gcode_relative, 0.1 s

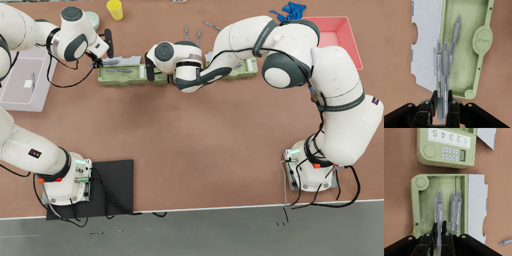R 449 72 53, 38 3 -93, 92 6 38, 10. L 480 396 108, 14 8 -99, -98 -11 -14, 20. Camera -247 -3 1105, 35 -2 -94, -5 -100 0

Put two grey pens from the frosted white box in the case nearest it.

T1 G91 G1 X0.0 Y0.0 Z0.0 A0.0 B0.0 C0.0 S0.0
T2 G91 G1 X-2.9 Y-7.4 Z-4.7 A-0.3 B-1.6 C-1.1 S0.4
